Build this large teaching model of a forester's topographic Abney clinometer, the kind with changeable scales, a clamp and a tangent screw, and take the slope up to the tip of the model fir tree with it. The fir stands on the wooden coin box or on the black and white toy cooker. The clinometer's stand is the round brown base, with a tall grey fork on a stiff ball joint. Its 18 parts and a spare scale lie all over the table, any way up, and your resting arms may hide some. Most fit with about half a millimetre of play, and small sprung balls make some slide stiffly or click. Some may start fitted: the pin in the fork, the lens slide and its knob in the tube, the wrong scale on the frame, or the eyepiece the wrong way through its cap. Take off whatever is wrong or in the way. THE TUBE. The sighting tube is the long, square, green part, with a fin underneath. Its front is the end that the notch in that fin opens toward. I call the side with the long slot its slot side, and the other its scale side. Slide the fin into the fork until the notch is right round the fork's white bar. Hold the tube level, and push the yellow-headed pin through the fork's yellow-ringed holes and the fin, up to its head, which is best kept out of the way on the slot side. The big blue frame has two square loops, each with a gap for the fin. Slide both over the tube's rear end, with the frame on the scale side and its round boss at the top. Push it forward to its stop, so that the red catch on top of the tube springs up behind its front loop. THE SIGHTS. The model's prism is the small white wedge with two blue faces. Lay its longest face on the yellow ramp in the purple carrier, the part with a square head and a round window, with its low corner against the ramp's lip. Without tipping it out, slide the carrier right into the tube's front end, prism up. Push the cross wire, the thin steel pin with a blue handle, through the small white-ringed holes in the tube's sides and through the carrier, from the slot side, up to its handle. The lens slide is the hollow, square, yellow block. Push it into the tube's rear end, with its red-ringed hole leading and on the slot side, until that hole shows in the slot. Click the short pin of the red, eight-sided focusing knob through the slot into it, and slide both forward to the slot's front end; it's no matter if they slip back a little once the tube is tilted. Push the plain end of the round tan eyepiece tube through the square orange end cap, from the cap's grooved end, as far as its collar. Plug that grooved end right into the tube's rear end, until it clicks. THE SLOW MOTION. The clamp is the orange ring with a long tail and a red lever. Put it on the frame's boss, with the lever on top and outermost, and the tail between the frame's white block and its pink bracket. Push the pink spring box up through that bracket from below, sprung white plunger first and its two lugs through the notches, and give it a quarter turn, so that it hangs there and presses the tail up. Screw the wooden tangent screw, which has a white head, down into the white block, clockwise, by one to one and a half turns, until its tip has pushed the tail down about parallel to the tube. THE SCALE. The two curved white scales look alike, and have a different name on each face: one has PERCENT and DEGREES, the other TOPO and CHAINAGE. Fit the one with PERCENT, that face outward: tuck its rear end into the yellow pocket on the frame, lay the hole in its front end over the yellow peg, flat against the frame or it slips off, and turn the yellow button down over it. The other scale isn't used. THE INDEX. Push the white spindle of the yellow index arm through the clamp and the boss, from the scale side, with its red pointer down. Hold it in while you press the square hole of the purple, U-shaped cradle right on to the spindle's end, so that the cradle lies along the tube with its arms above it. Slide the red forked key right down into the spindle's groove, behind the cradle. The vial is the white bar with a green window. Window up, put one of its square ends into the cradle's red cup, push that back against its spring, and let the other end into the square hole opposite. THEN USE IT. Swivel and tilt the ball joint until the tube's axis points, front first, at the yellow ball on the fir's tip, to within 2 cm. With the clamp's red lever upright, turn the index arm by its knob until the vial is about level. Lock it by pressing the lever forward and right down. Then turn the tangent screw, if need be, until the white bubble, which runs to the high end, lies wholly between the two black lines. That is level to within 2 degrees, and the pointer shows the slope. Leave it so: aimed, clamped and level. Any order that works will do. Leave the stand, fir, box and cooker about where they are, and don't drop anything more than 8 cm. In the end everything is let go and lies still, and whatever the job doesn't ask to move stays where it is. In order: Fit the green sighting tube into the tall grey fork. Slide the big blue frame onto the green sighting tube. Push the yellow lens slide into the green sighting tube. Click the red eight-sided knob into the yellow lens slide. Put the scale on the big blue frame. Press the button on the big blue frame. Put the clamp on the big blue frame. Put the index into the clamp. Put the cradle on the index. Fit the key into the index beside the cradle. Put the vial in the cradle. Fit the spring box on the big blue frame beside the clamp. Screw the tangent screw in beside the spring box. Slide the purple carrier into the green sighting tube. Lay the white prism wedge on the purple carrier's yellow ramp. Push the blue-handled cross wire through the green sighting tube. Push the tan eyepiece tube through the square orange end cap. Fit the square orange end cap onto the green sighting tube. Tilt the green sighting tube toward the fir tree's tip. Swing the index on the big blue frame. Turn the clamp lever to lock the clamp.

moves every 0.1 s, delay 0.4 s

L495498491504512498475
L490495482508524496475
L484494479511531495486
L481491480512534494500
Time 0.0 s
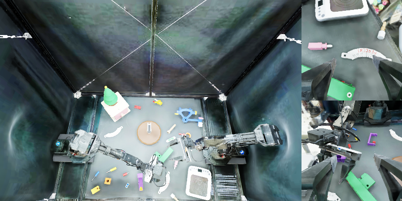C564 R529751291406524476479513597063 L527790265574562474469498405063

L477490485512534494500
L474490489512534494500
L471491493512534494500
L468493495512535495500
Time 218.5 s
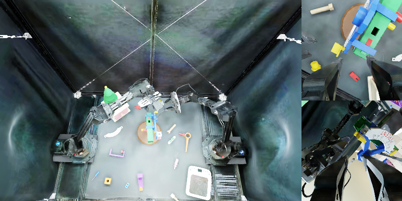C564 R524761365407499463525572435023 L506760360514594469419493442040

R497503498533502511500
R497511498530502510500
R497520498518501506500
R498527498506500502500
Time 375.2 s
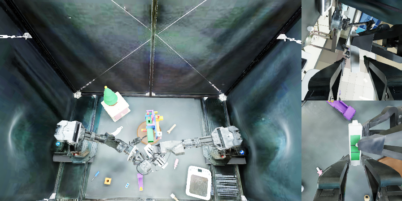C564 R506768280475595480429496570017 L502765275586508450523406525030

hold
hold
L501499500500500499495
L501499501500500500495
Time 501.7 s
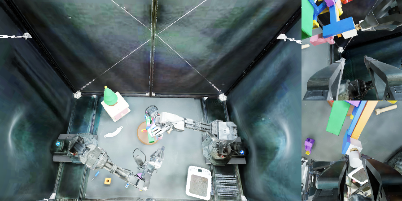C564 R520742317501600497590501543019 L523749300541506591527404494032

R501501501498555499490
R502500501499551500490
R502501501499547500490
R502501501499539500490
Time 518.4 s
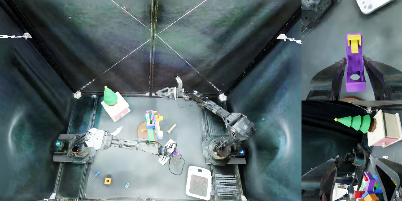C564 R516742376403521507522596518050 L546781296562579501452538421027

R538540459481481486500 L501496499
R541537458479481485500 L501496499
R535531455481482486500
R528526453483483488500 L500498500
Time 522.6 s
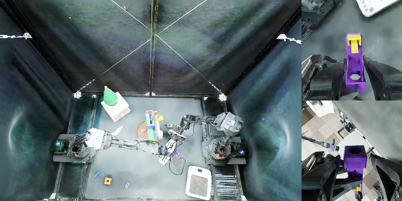C564 R538784300452538421563577498050 L547779296563578501453539420027

hold
R499499501
R499498501
R499498501500500500488
R499499502500500501488
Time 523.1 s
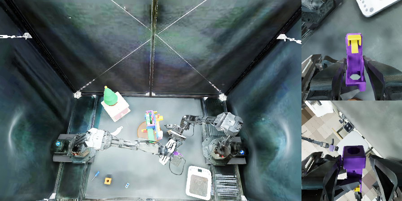C564 R539784300453539421564577499046 L547779296563578501453539420027

R499498501500500501494
hold
hold
hold
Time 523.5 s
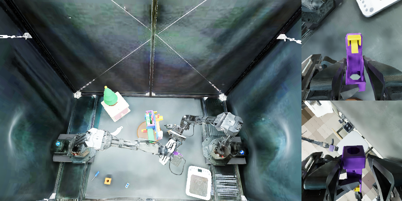C564 R538784300453538421564577499036 L547779296563578501453539420027

R500500500500500500465
R500500500500500500465
R500500501500500500466
hold
hold
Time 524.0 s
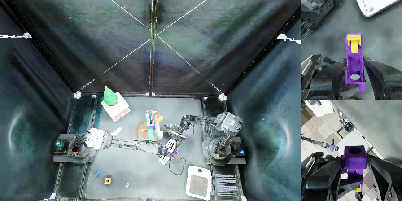C564 R538784300453538421564577499036 L547779296563578501453539420027

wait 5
L499500500500500500514
L500500500500500500513
L500500500500500500511
hold
hold
hold
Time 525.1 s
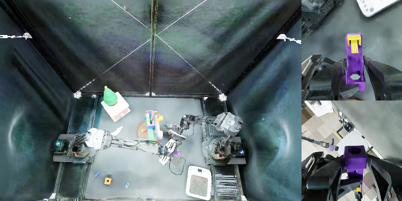C564 R539784300453539420564577500036 L547779296563578501453539421038

hold
L495495500
L491490499
L486486500
L484488499
L484491500
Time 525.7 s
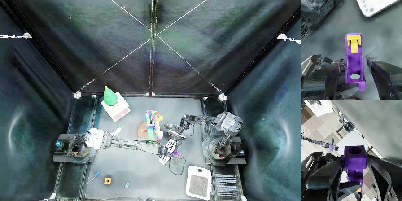C564 R539784300453539420564577499036 L547779296563577501454539420039

L484492498
L489499497
L493504498
L496508497
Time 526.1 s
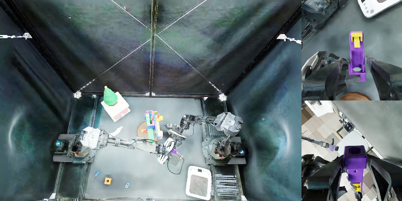C564 R538784300453538421564577499036 L544772296564576501454540420039

L496508497
L496506497
L496507497
L498505497
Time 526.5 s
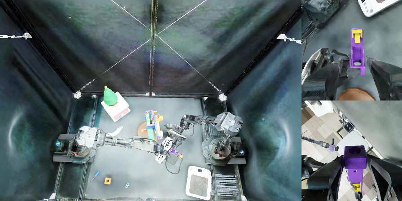C564 R538784300453538421564577499036 L542769297565576501454540420039

L498504499
L499503499
hold
hold
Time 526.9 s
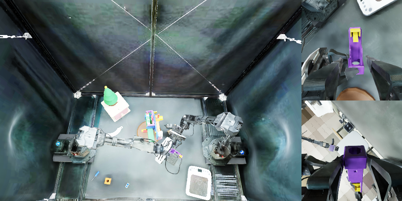C564 R538784300453538421564577499036 L541770296564577501454539420039

hold
hold
hold
R512504499512496505490 L494506491502504502500
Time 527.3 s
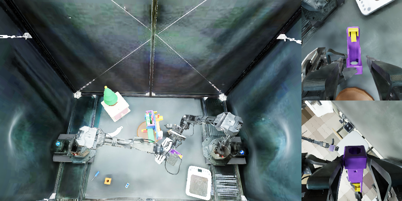C564 R538784300453538421564577499036 L541771296563577501454539420039

R524508498524493509490 L486512482504509505500
R530508502532491513490 L479515471507514507493
R530508507534490513490 L475515466508517509493
R511497525529497513490 L472517465508518509500
R493486541523505513490 L470518466508518509500
R483477551518509513490 L469517468507518509500
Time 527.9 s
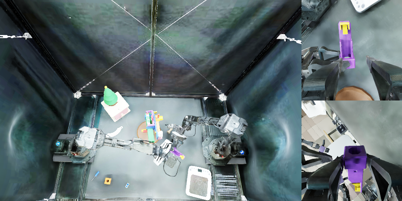C564 R544786301454551428555580522036 L537775291559581499445539426037

R478469556518510513490 L467516469507518509500
R479464557518511513490 L466516471507519509500
R482461556517511512490 L466516472507519509500
R486458557518511512490 L465517474507519509500
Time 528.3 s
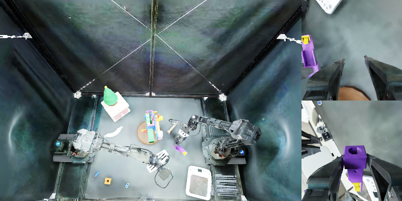C564 R544783312444563446543578545036 L527781278549587495426538445033

R489456556518511512490 L464516475507519509500
R493454554518511511490 L463515477507519509500
R495452552517511511490 L462515478507520509500
R493450545517508510490 L462514480506520508500
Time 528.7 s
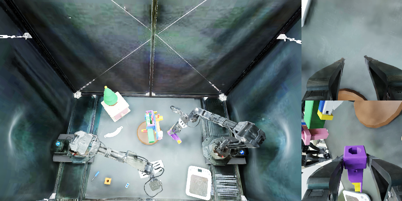C564 R538771332429562466539574555036 L515787268537592493412533467033

R491449539515506510490 L461515481506520508500
R485443531515502511490 L460515483506519509500
R480437527515500512490 L460514484506519509500
R477433522515499513490 L459514487506520509500
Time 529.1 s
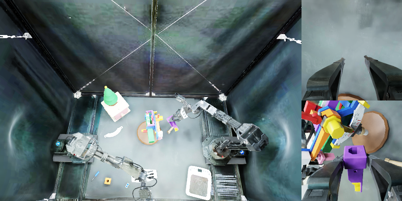C564 R535756349419557486537567564036 L502792260526596492404526492033

R476432519514498513490 L459513488506520509500
R477433514513497512490 L459513489506520509500
R478432510513496512490 L459513491506520510500
R479430506514496513490 L463511493505517509500
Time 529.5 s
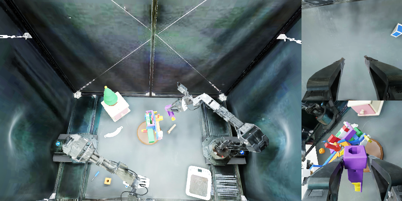C564 R530737359412548496530560574036 L488797254515599494403516517033

R481429504514496513490 L467510496504515508500
R483428500514496513490 L479507498502509505500
R486428497514496513490 L489505501501504503500
R480434495508495514490 L496503502
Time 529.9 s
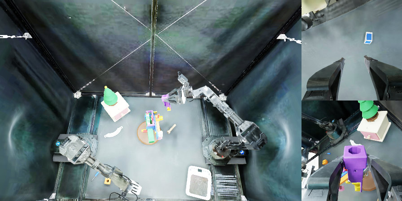C564 R523715364407536499519551584036 L475800249505600498409505540033

R474440494502494515490 L497504502
R462475498485495513490 L498503502
R453506503471495509490 L498503502
R449528507464496506490 L498503502
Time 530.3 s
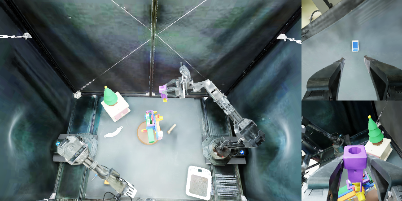C564 R517692364402522499508540591036 L470801249502600499412502547033

R451533507463497505490 L498503502
R454535505463499504490 L499502502
R455539505463499502490 L500502501
R458543503465499500490 L500502501
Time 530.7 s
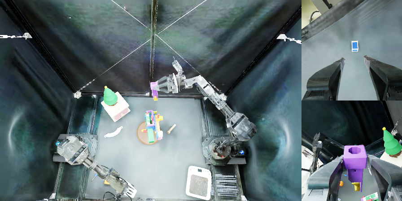C564 R502693366401510489498564577036 L470801249501600499412502547033

R461544503466500500490
R467539501470501500490
R472536500474501499490
R479529499480501499490
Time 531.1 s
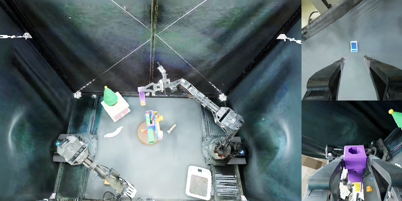C564 R486709368401503485497591541036 L470801249501600499412501548033

R484522497484501499490
R491510496490501500490
R496501496495500501490
R499494496
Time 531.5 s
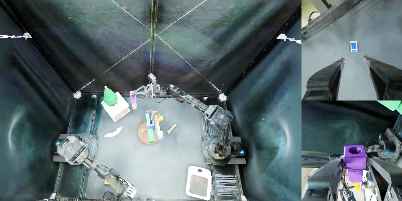C564 R475724369401501486499600509036 L470801249501600499412501548033

R500494496
R500493496
R500492496
R500493496
